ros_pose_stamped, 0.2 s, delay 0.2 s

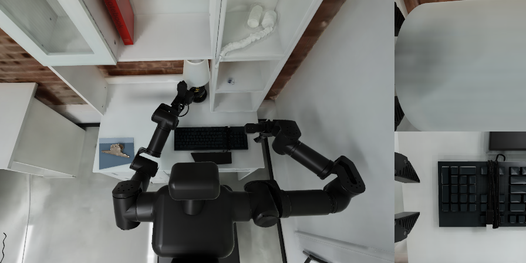R 377 -356 74, 15 7 -99, 99 -1 15, 48. L 704 -21 125, 85 -41 -34, -44 -90 -1, 91. Camera 1 -21 1154, 35 0 -94, -3 -100 -1
right_pose: {position: {x: 0.3774, y: -0.3560, z: 0.0741}, orientation: {x: 0.708, y: 0.701, z: 0.077, w: 0.029}}
right_gripper: {position: 0.0484}
left_pose: {position: {x: 0.7042, y: -0.0207, z: 0.1251}, orientation: {x: 0.796, y: -0.185, z: 0.562, w: 0.127}}
left_gripper: {position: 0.0906}

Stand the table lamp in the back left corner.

right_pose: {position: {x: 0.3775, y: -0.3561, z: 0.0742}, orientation: {x: 0.708, y: 0.701, z: 0.077, w: 0.030}}
right_gripper: {position: 0.0501}
left_pose: {position: {x: 0.7032, y: -0.0210, z: 0.1235}, orientation: {x: 0.797, y: -0.185, z: 0.561, w: 0.127}}
left_gripper: {position: 0.0175}
